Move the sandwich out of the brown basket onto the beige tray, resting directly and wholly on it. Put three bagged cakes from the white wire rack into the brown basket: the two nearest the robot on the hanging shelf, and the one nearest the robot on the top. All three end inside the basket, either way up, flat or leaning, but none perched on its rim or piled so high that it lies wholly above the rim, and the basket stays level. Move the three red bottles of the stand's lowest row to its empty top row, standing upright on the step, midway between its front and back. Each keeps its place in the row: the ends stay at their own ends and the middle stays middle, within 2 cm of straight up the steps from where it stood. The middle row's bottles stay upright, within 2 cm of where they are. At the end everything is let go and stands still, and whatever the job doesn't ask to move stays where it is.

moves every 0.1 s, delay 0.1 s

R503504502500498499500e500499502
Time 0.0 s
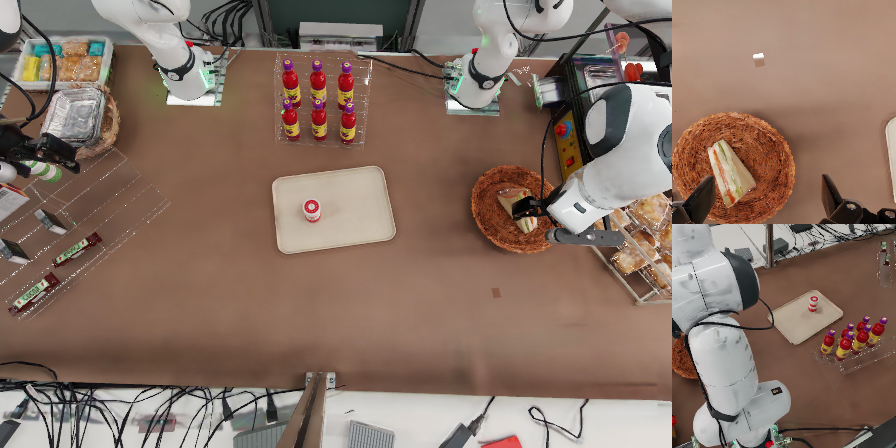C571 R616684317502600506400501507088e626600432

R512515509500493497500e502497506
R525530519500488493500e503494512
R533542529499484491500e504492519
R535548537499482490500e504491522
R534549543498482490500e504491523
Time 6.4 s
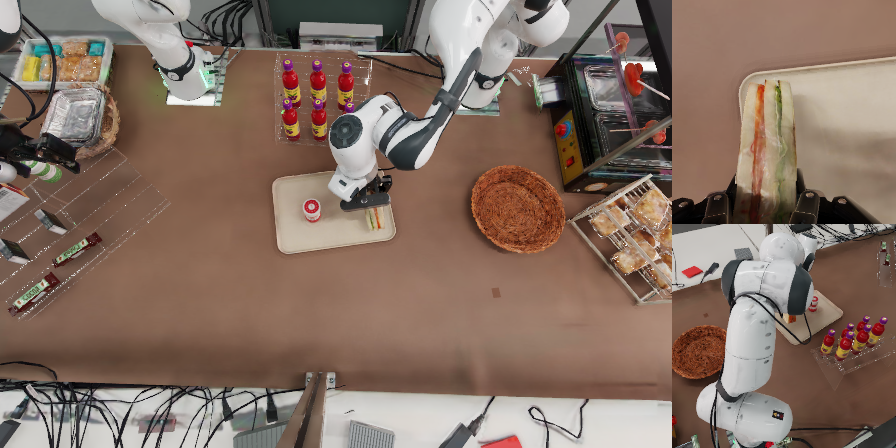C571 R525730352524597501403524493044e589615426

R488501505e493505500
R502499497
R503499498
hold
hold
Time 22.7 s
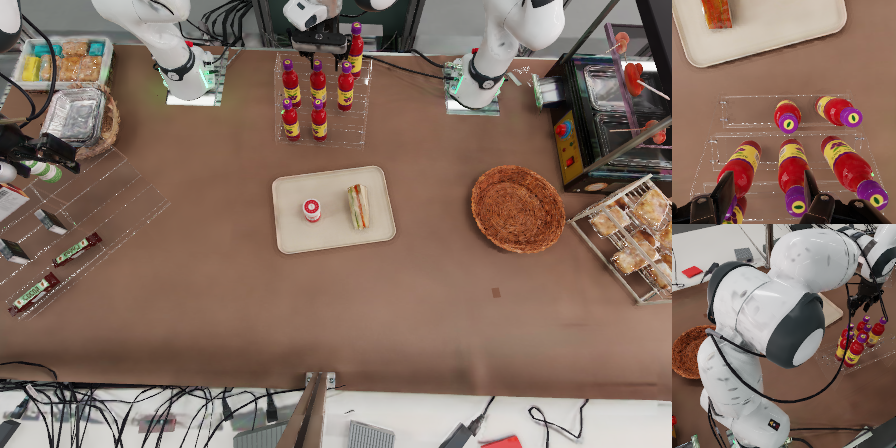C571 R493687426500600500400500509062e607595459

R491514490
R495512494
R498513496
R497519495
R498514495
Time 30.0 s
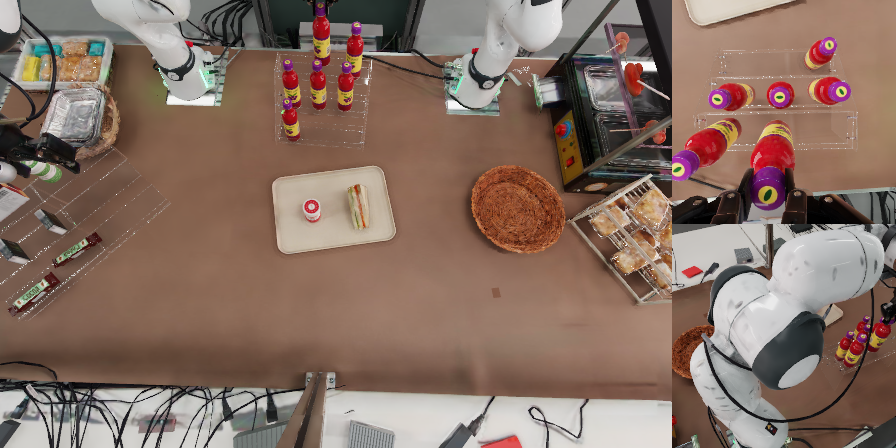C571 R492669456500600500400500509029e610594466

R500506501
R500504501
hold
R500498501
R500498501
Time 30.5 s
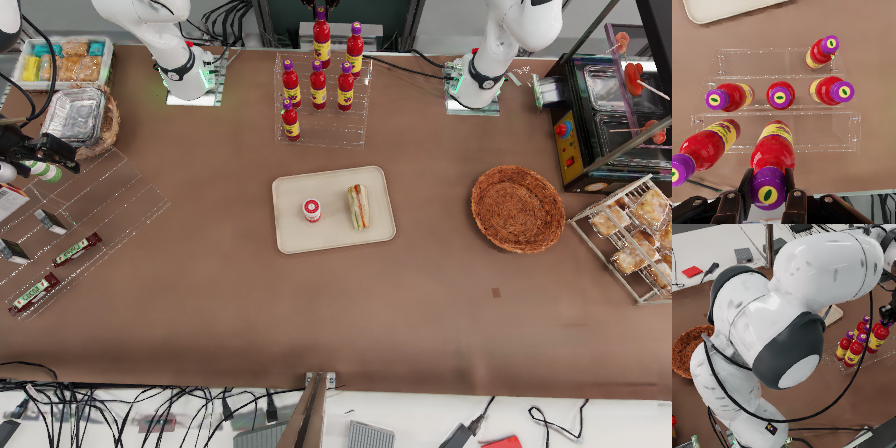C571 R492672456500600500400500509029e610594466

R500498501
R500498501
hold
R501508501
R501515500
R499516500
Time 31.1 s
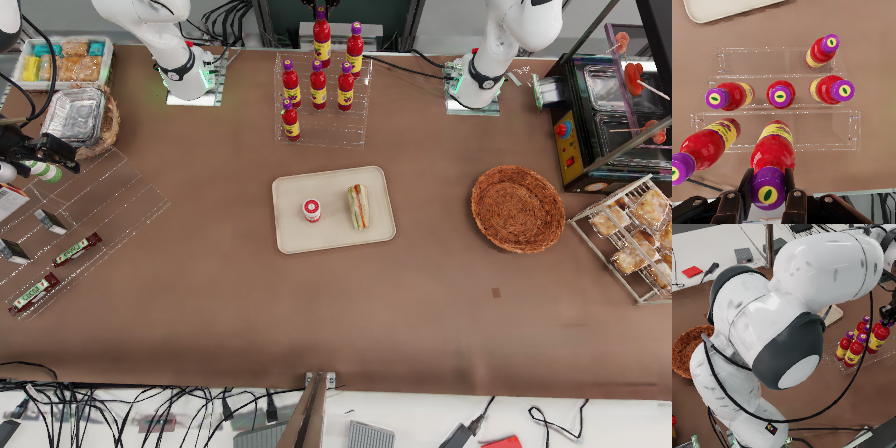C571 R492672457500600500400500509029e611594466

R498512500
R499508500
R499509500
R498509500
R498508500
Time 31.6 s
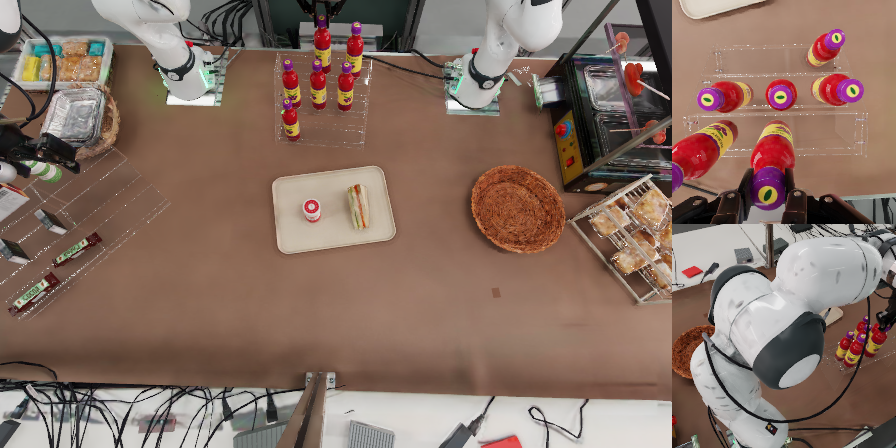C571 R492679457500600501400500509029e610594466

R499506500
R499504500
R499504500
R499504499499500500533
R499505499499500500533
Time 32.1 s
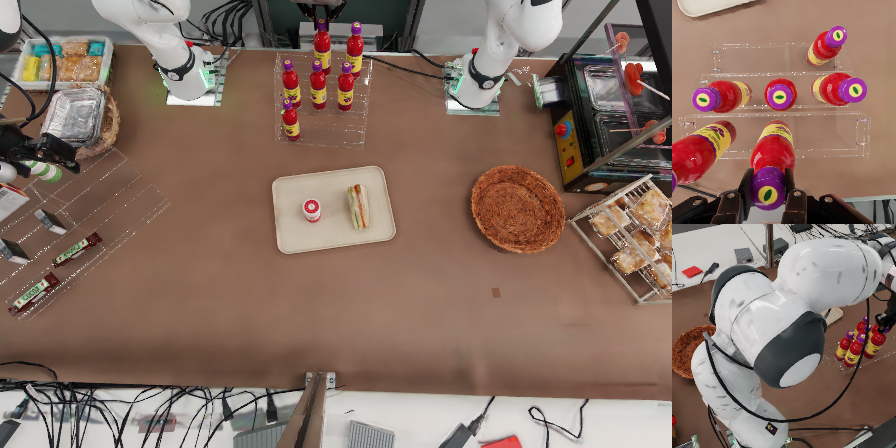C571 R492681457500600501400500509029e610594466

R499503499499500500533
R499502500500499500524
R499502500500499500516
R499502500500500500507
hold
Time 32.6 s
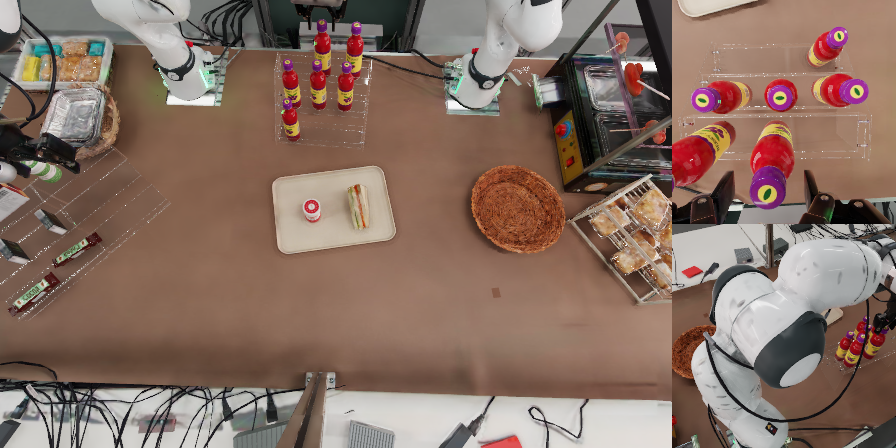C571 R492682457500600500400500508061e610594466

hold
hold
R499498488
R498497476
R493497467
R490499469
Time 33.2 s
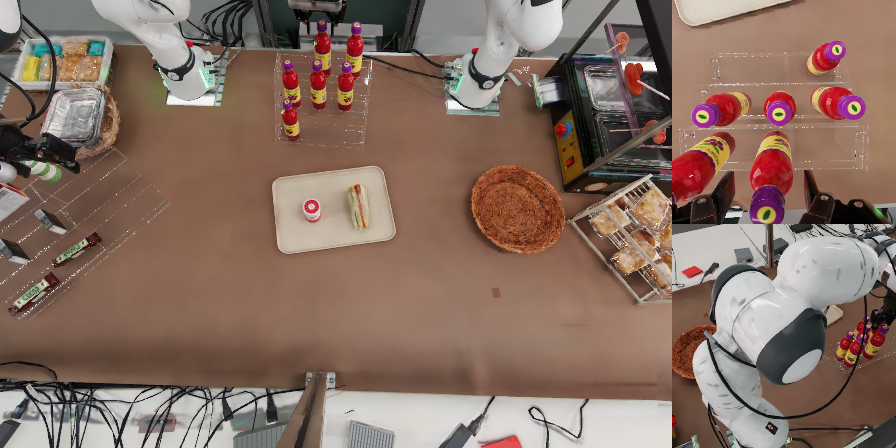C571 R491681450500600500400500508061e608594464

R484501474
R480503476
R477504477
R476505478
R477504477
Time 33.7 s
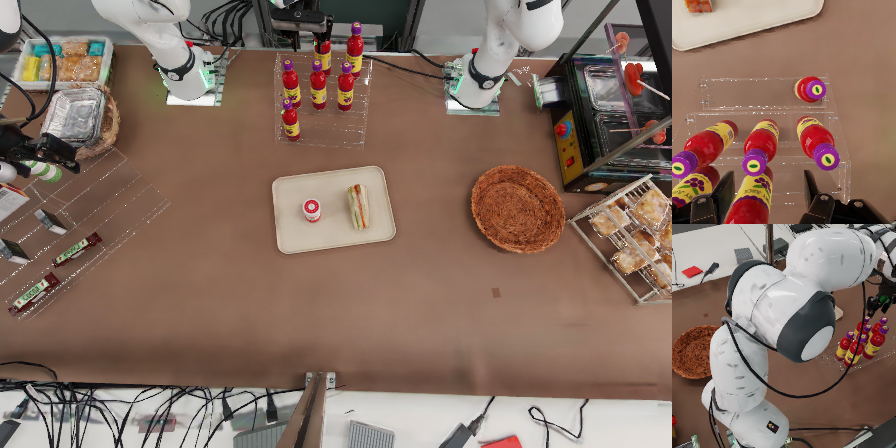C571 R481683437500600500400500508061e598598458

R477504478
R477506478
R478509479
R481515481
R483520483
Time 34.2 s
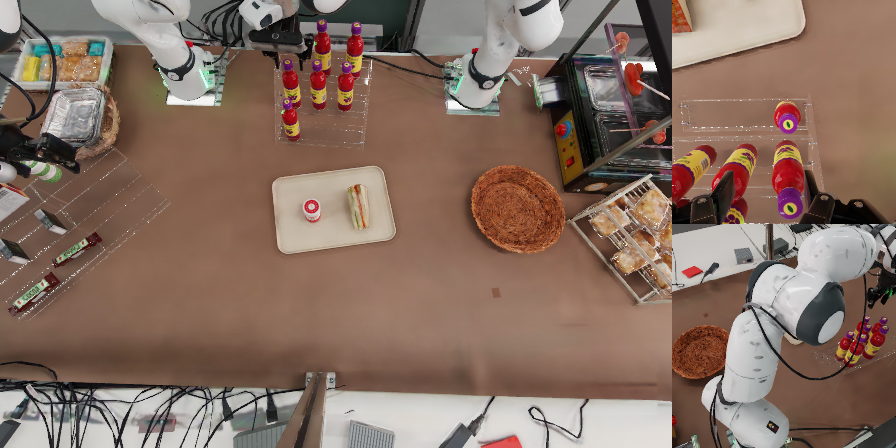C571 R470687426500600500400500508061e587606451

R491513491
R495513494
R498513497
R497518495
R497514497
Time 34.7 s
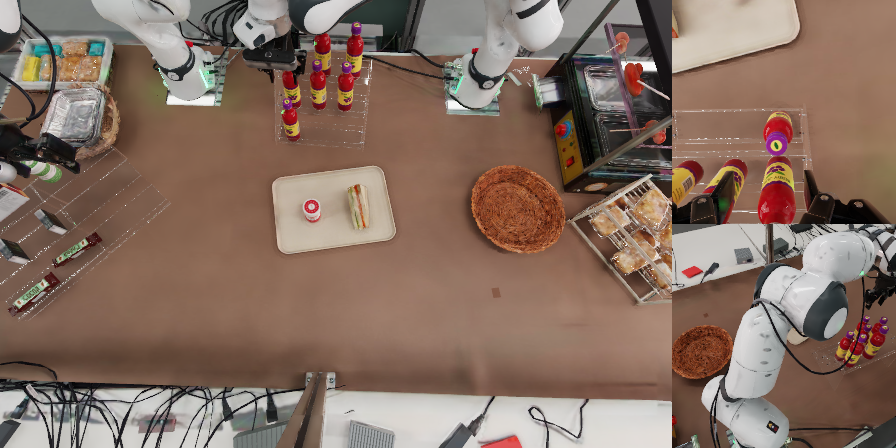C571 R466696422500600500400500508061e581610448

R499508498
R501507499
R501509499
R500509499
R500507499
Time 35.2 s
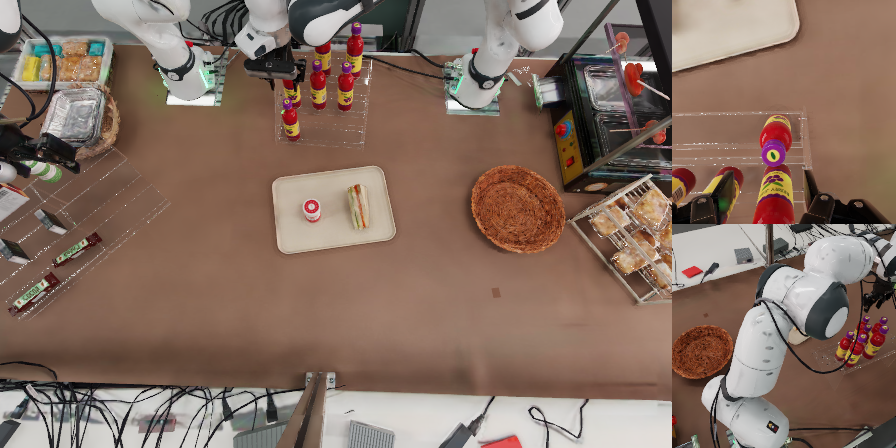C571 R465701421500600500400500508061e580611447

R500507499
R500508499
R500505499
R500502499
R501499499
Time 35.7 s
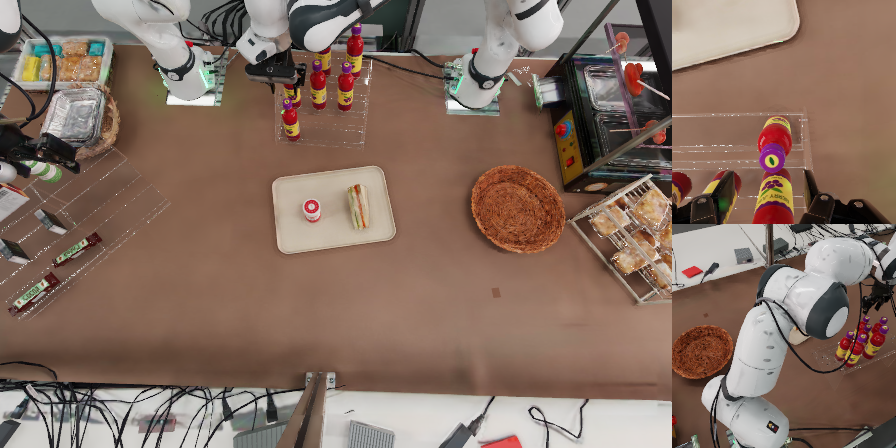C571 R465704421500600500400500509061e579612447

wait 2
R501509499
R501518499
R499524499
R499521499
R500515499
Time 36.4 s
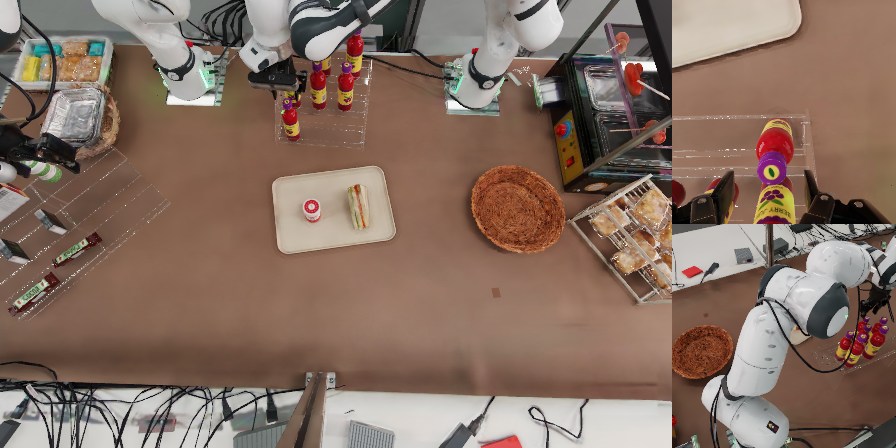C571 R465710421500600500400500509061e578613446

R500507500
R499507500
R499507500
R499510500
R499509500
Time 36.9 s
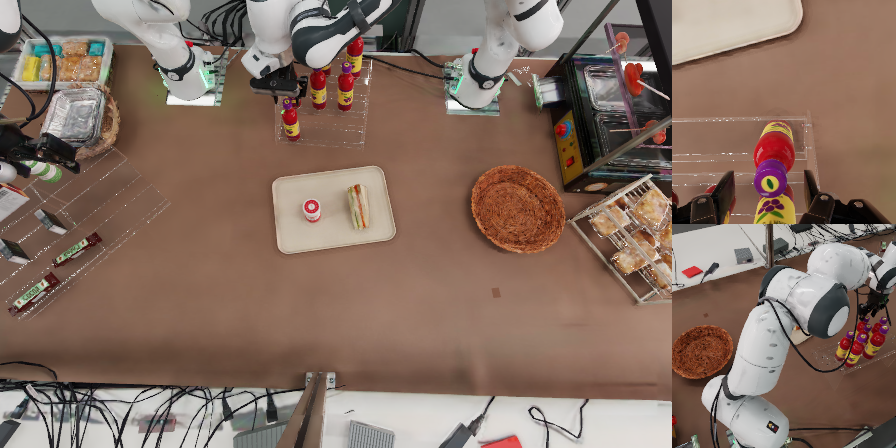C571 R465716421500600500400500509061e577614445

R500507499
R500505499
R500505500500500501460
R499504500500500501460
R500503500500500500460
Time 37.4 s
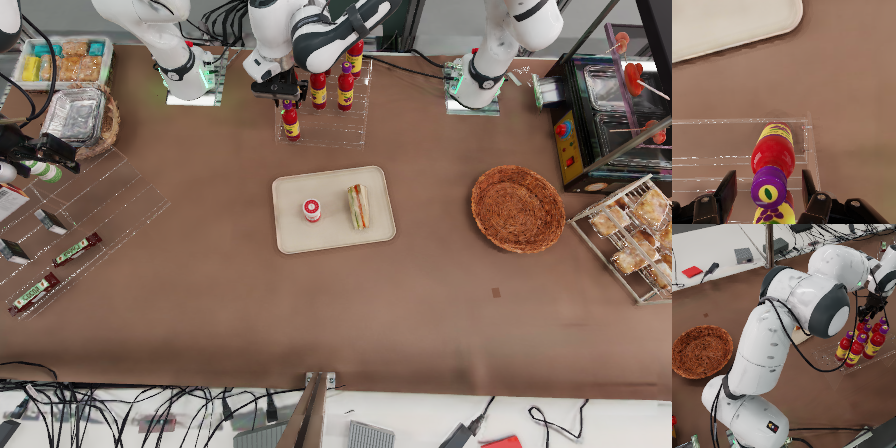C571 R465719421500600500400500509054e577615445

R500500500500500500460
R500500500500500500460
R500500500500500500469
R500500500500500500471
R500500500500500500471
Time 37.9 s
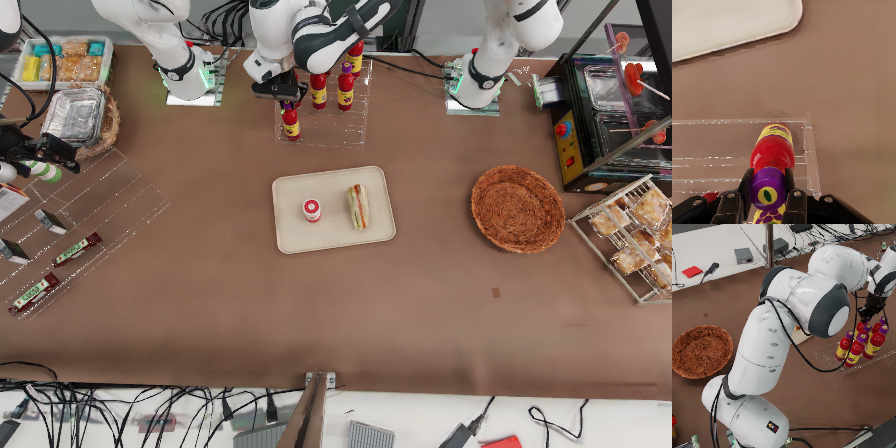C571 R465719421499600500400499509029e577614445

R500485500500500500471
R500469500
R501449500
R501442501
R501442501
R500444501
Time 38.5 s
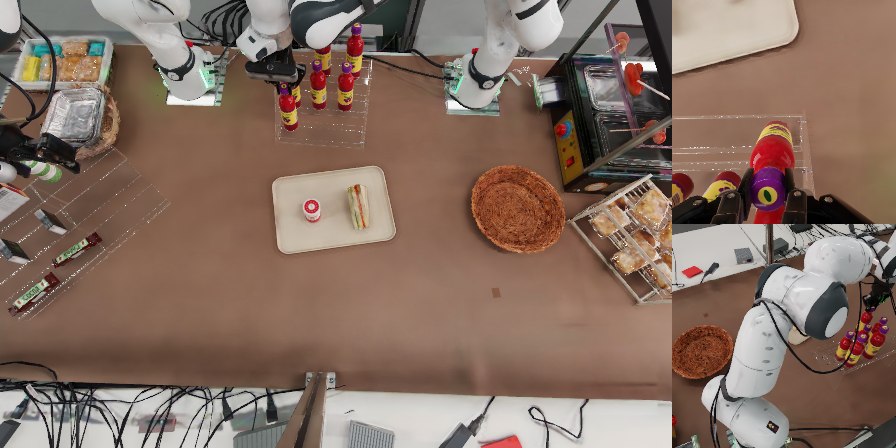C571 R465699420499600500400499509029e580611447

R500443501
R500443501
R500443502
R500443501
R502444506500500501490
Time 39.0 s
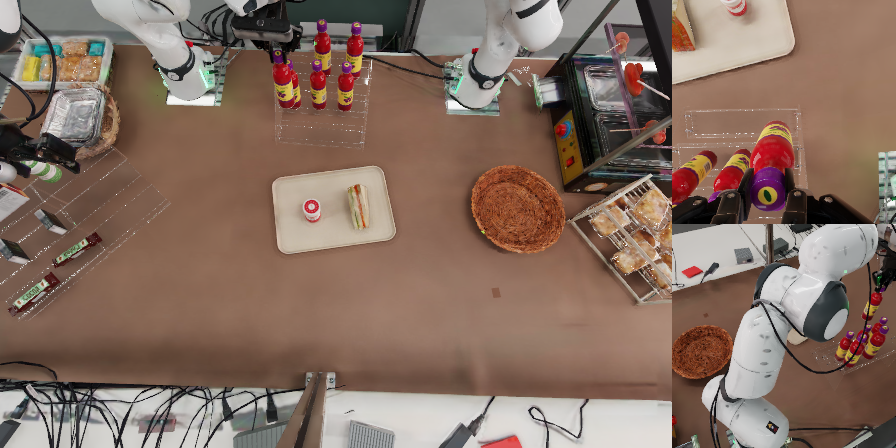C571 R465670420499600500400499508029e582609449

R504446510499500503490
R506457521499500503490
R507467528
R504484533
R500492533
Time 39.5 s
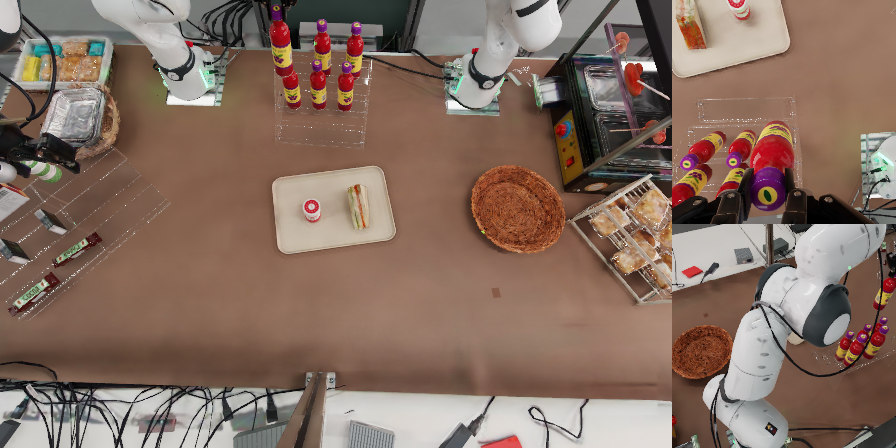C571 R468648430496600499400496509029e583608452

R501497533501500499490
R501498534
R501501534501500498490
R500503534501499498490
R501510531
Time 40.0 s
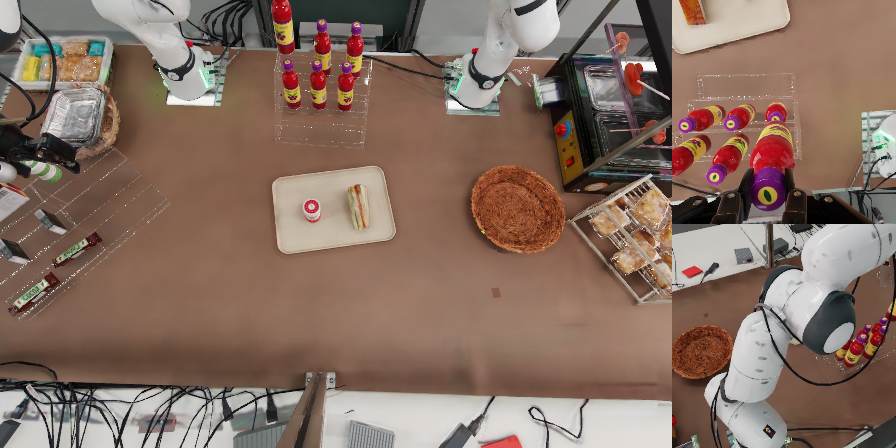C571 R468647447498600500400498509029e583607457

R500516528500500499490
R501525520
R501528514
R501518506
R501515502
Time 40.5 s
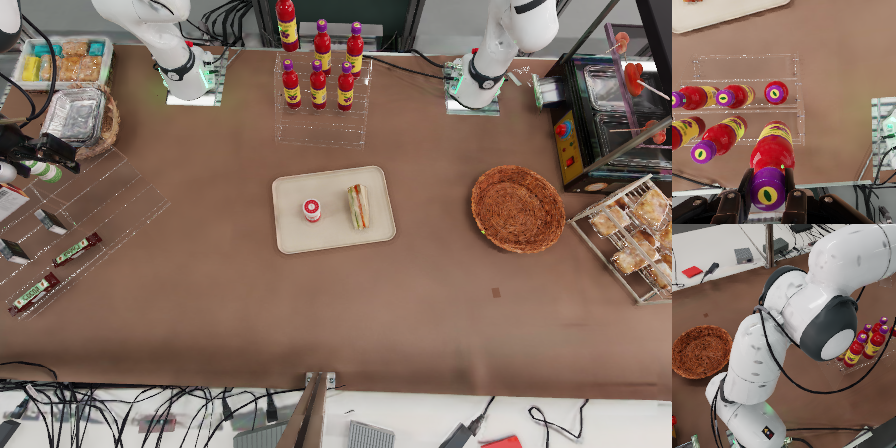C571 R468658458500600500400500509029e585605460

R501514501
R501519501
R500513502
R501506501
R501506501
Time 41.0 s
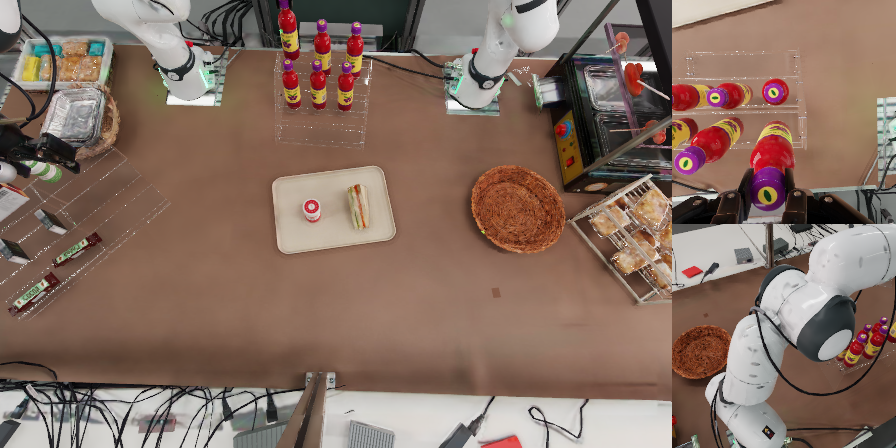C571 R468666458500600500400500509029e587604460

R500509501
R500508500
R500505500
R500505501
R500506501
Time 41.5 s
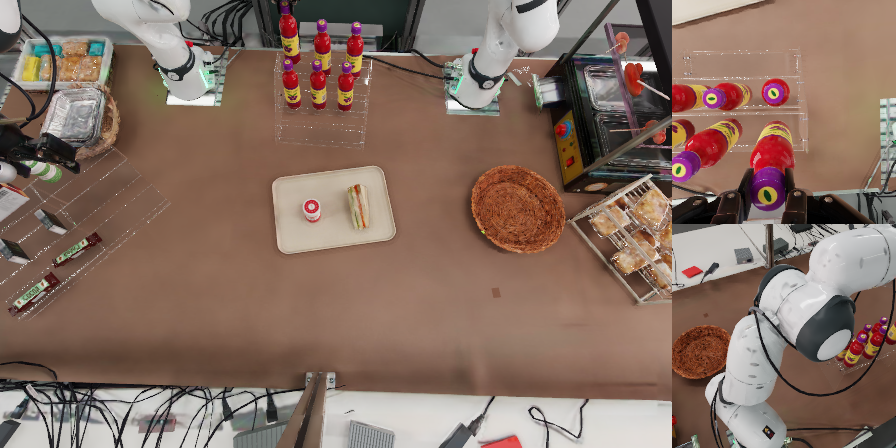C571 R468670458500600500400500509029e587603460

R500504501
hold
R501498501
R501498501
hold
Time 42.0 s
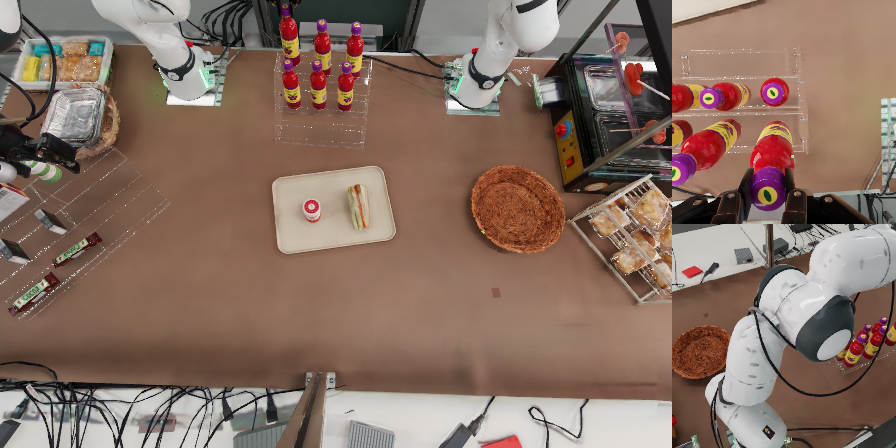C571 R468672459500600500400500509029e588603460

hold
R500508500
R500515499
R500515499
R499511500
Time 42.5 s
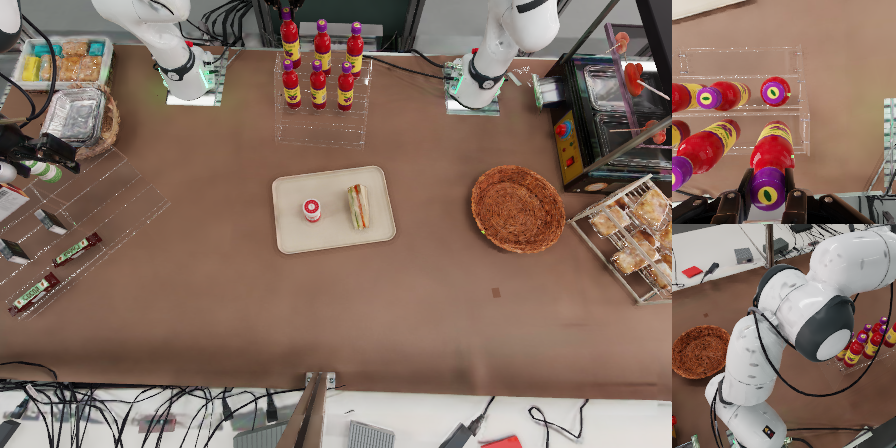C571 R468675458500600500400500508029e588603460

R500507500
R500509500
R500508500
R499507500
R500504500
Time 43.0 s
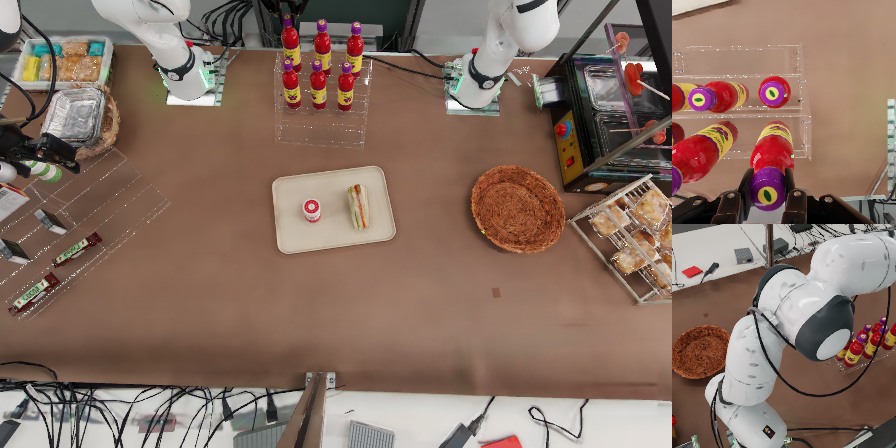C571 R468680458500600500400500508029e588603460

R499504500
R499504499
R499504499500500500533
R499504500500500500533
R499501500500500500533
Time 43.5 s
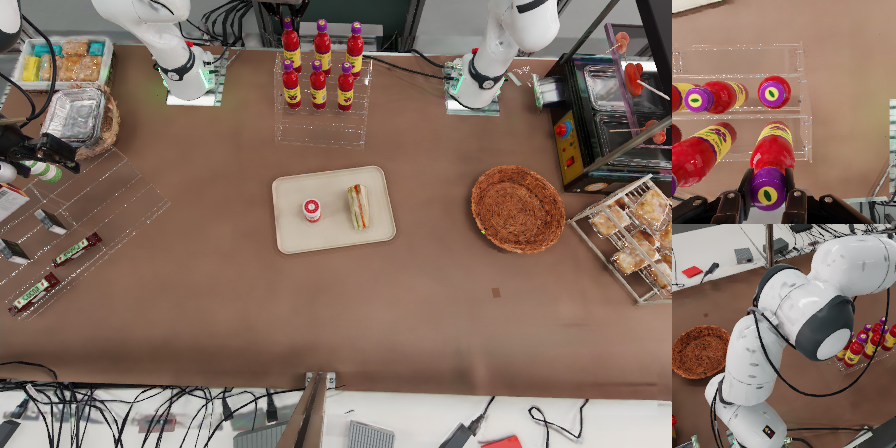C571 R468682458500600500400500508033e588603460

R500501500500500500525
R500501500500500500516
R500501500500500500507
hold
hold
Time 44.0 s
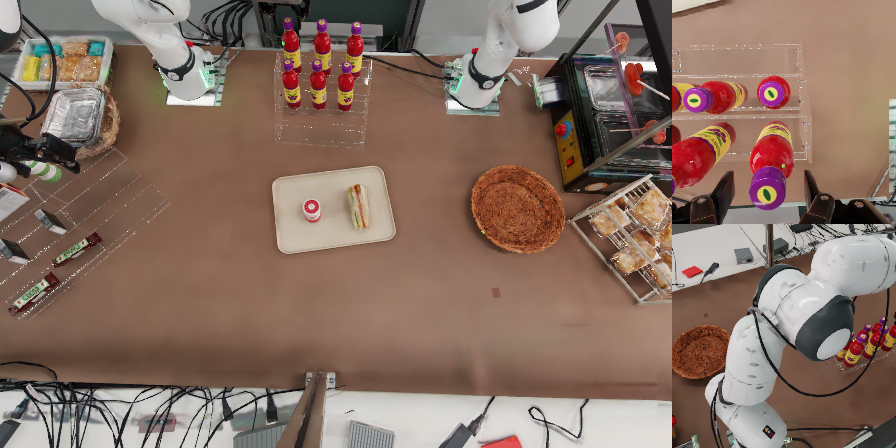C571 R468682458500600500400500508062e588603459

R499481485500500500526
R498462470500500500526
R499468475500500499524
R500491494500501499515
R498509508500501499506
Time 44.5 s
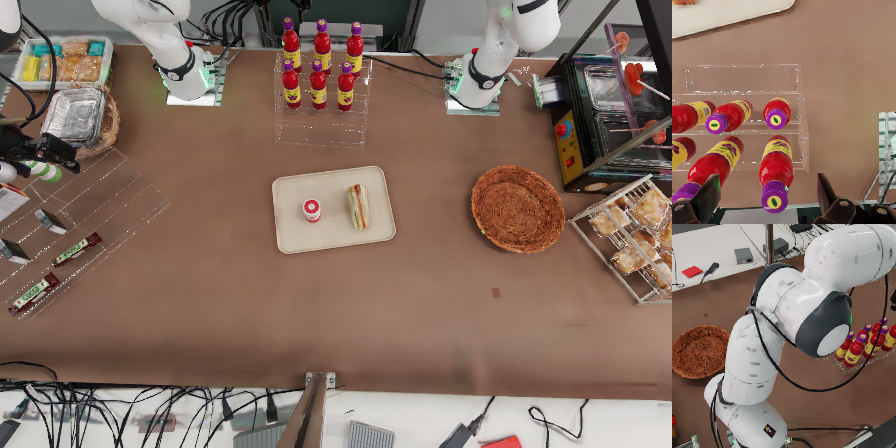C571 R468670449499600500400499508082e588603458

R499503501
R501496497
R501499499
hold
hold
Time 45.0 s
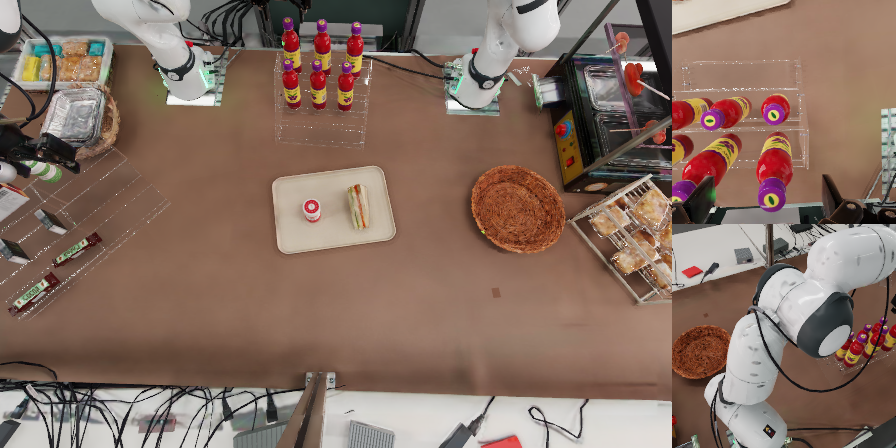C571 R468672451500600500400500509088e587604458

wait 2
R500501491500498500500e499501498
R501506467499493499500e497503492
R505513432497487498500e495506482
R513520400496481497500e494510472
R526524375494476496500e495512465
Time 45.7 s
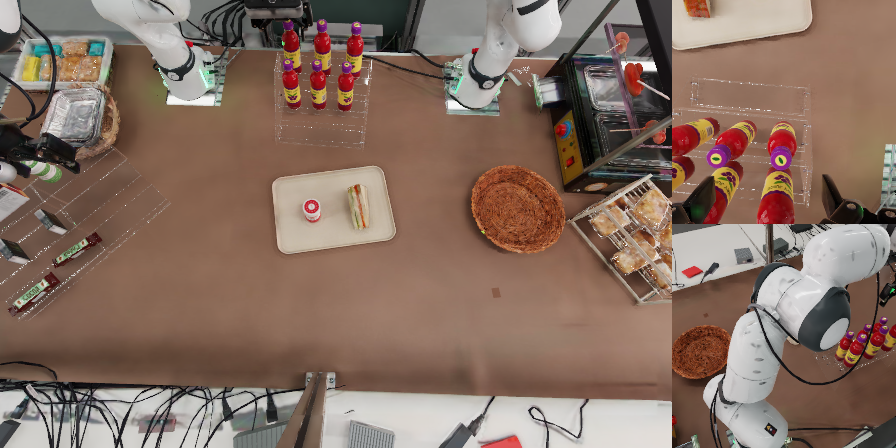C571 R470676431502600497400502494088e586606453

R544527356493471495500e498515459
R566531343493468493500e501519452
R544520407496481495500e501513470
R560520406495480495500e506514467
R596524385491469491500e514516461
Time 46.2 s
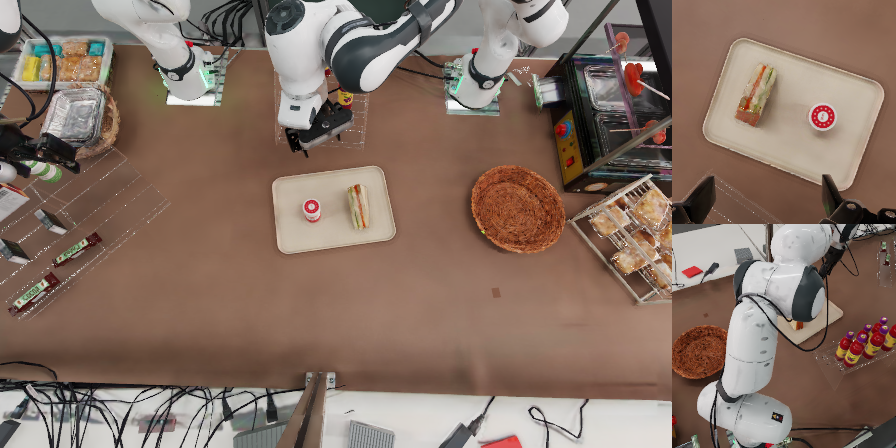C571 R495690365515598490415508448088e587614431

R587523397496478494500e515514463
R598529404498478495500e520519459
R624524414491469488500e522520464
R610518427495477491500e522515469
R627528430498478496500e535519464
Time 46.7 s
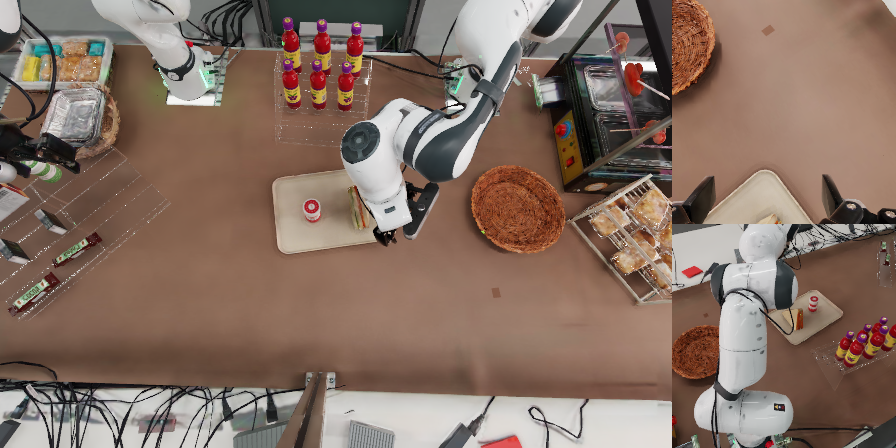C571 R553703312536593492453510412088e596621414

R645522449494470487500e534521469
R619516461497479489500e528518475
R628524467498481495500e540520474
R639516488496474486500e537519481
R614513492499481490500e531516485
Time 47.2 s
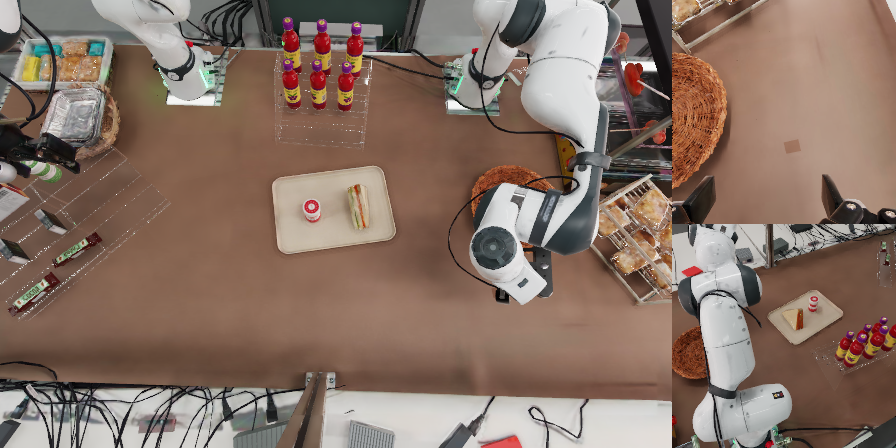C571 R619713290553585505497507400088e615630400

R614522495498484496500e540518485
R610510513498480488500e533515492
R640513526500477487500e544519491
R623520523499482494500e546519494
R575509520499489493500e526511498
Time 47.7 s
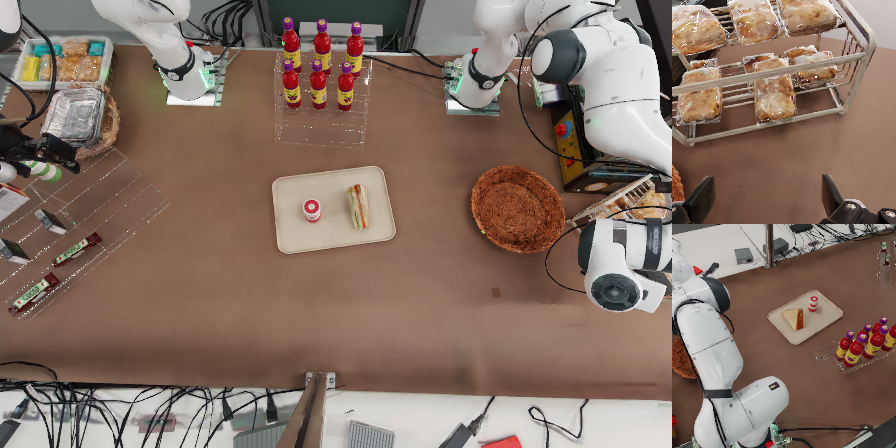C571 R689723295561576525535503407088e635640393

R530498511500494494500e507505499
R509498504500498497500e501502499
R503500501
hold
hold
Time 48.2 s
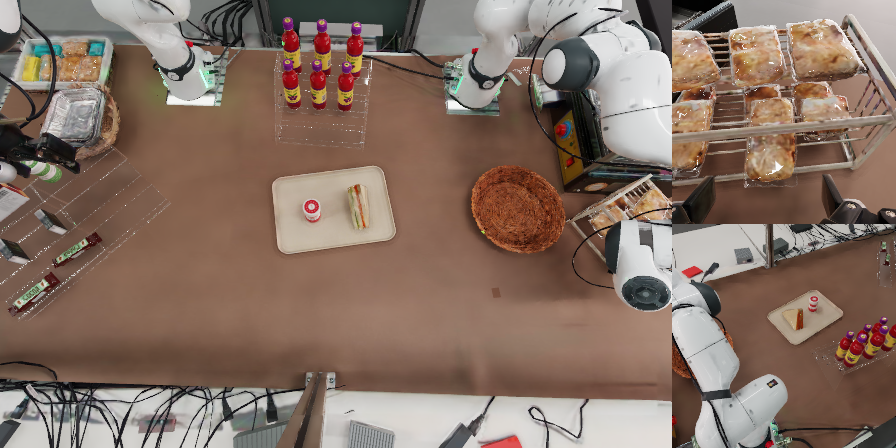C571 R703724300563572530543500410088e642642393

hold
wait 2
R507508505500501500500
R514515510
R518521512
R516517509
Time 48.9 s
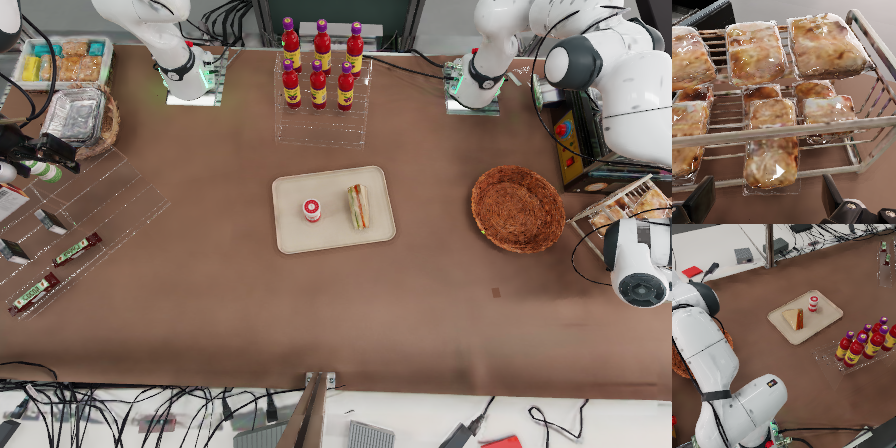C571 R707728302563572529542500409088e643641393

R510511506
R508509504
R507508504
R507508503
R505507502
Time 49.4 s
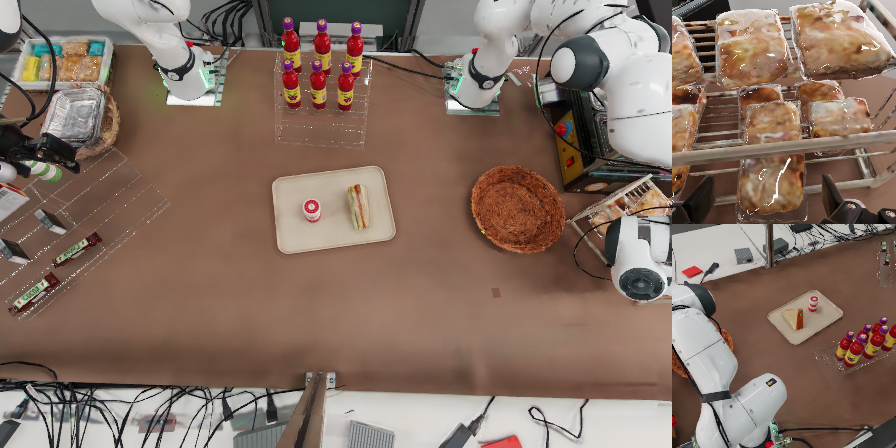C571 R712734305563572529542500409088e646641394

R505505501
R505505501
R504504501
R503504501
R502503501500501500460
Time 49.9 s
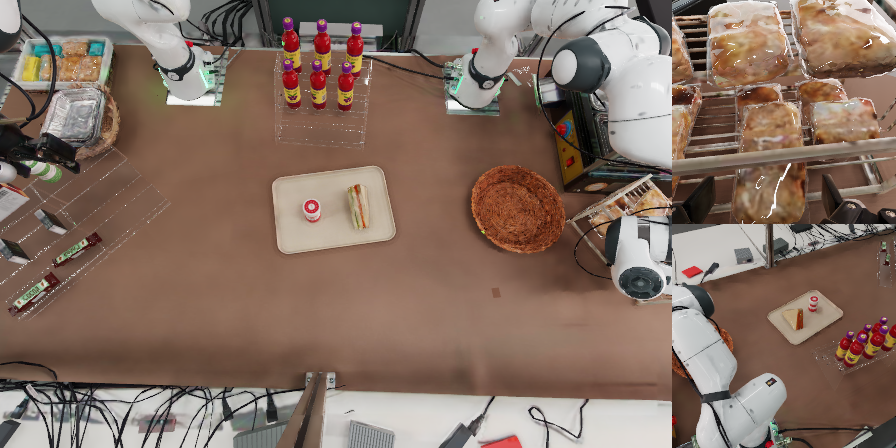C571 R714737306563572529542500409088e647642394

R502502501500501500460
R502501501500501500460
R501499500500500500460
R500499500500500500460
R500500500500500500460
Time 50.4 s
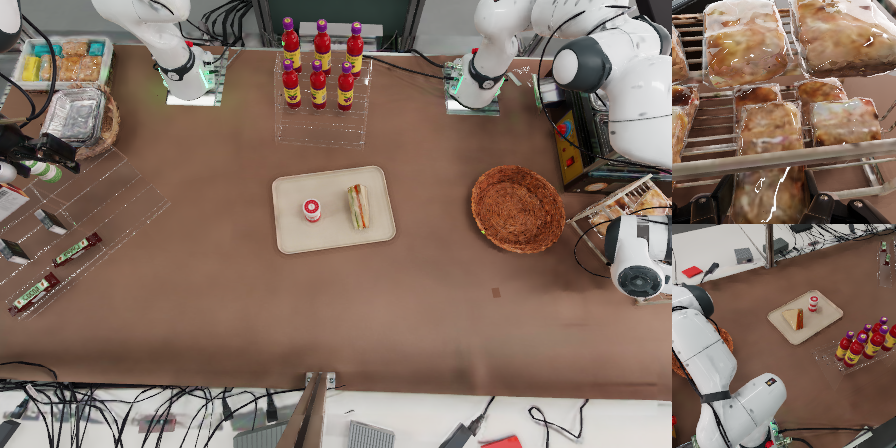C571 R715738306564572528541500409061e647641394

R500500500500500500460
R488495497500500500460
R477490493
R467488491
R467491491
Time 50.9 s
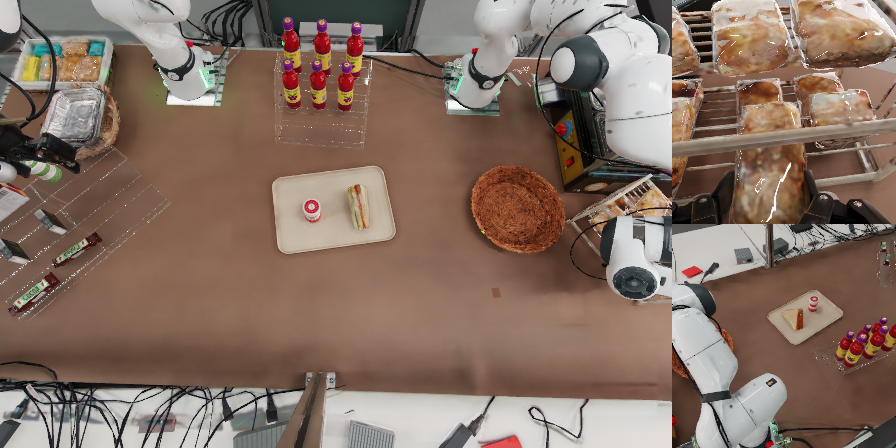C571 R709735304564572528541499409060e645641394

R469496492
R469496492
R467496497
R466497501501501500490
R468499509500504501490
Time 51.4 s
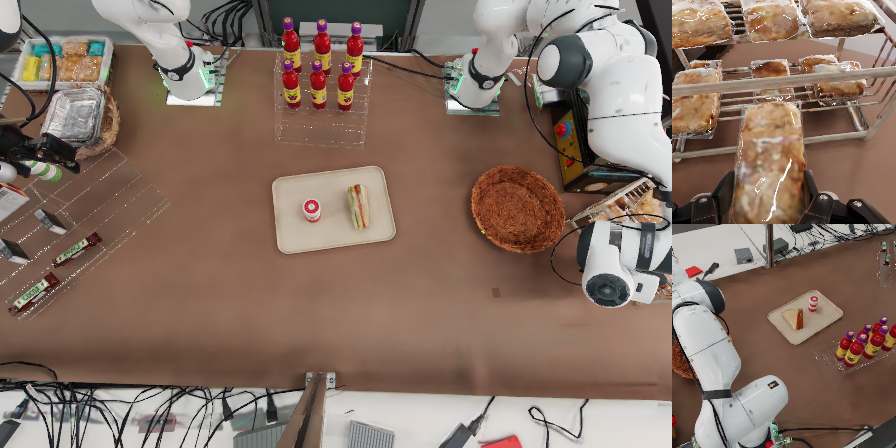C571 R692733301564572528541500409060e638640393

R470499514500505501490
R473499520499506500490
R474501520500506499490
R472503520500506500490
R473502520500506500490
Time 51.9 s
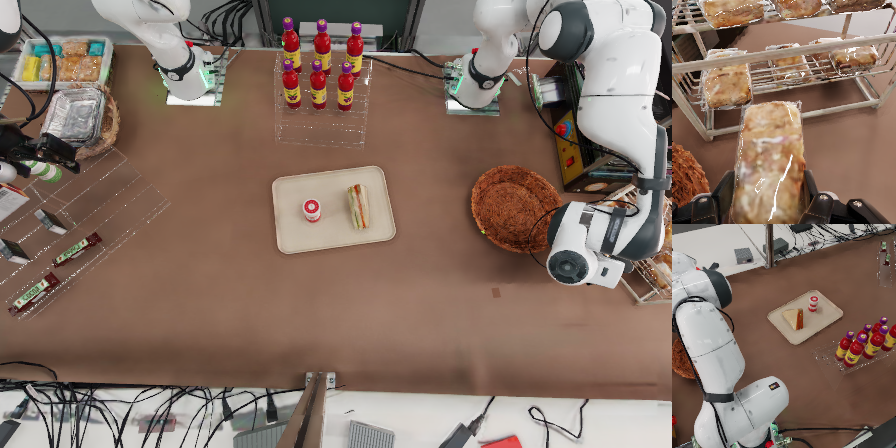C571 R677733309566572522532501405060e633628399

R474501520499506500490
R474501521499506500490
R472501521499506500490
R473501520499506499490
R473501520500506499490
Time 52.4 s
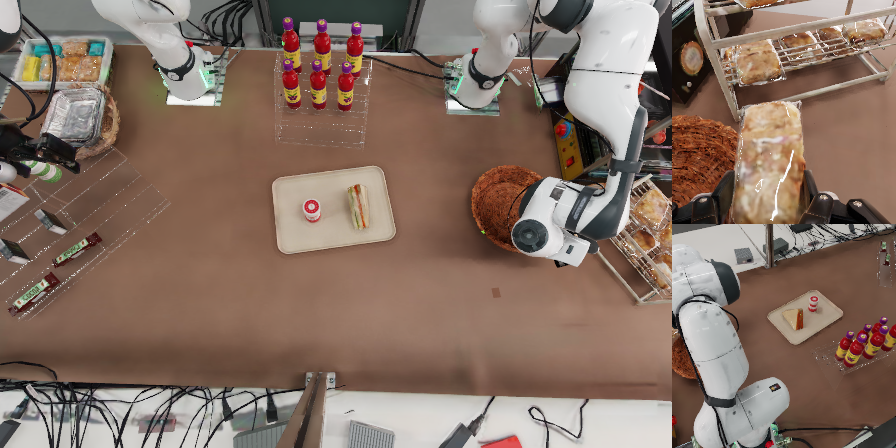C571 R664734318567572516522500403060e629619407

R473501519500506500490
R473500519499506500490
R474500520499506500490
R474505520500506500490
R475510518500507500490
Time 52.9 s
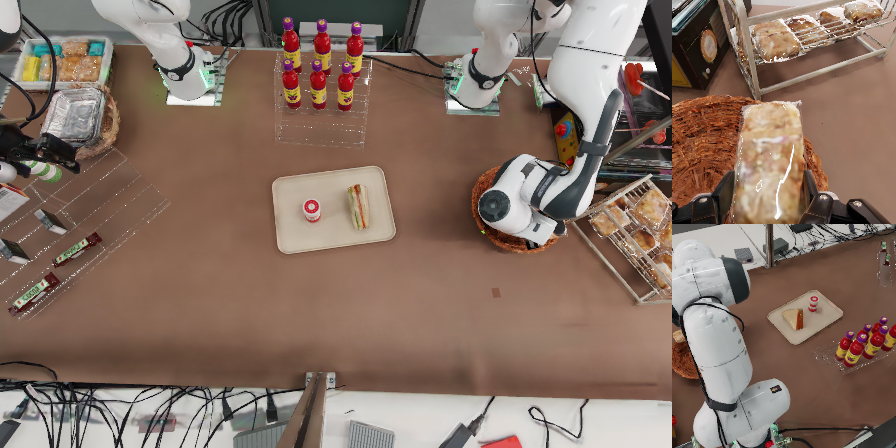C571 R648735329569572507510500401060e625611414

R483519512499507500490
R489522508499506500490
R495519503500504500490
R498515500500503500490
R499513499499503500490
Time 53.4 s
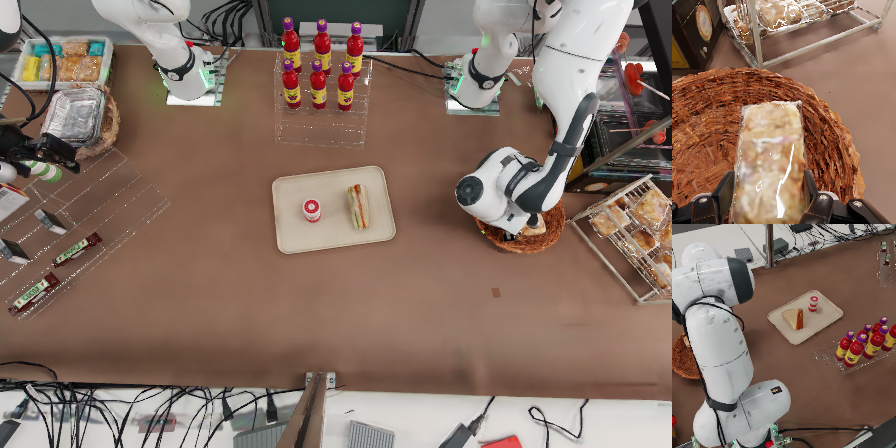C571 R641744334569572501500501400060e623611415

R500513499
R501511499500502500490
R500508498
R500506498
R500507498
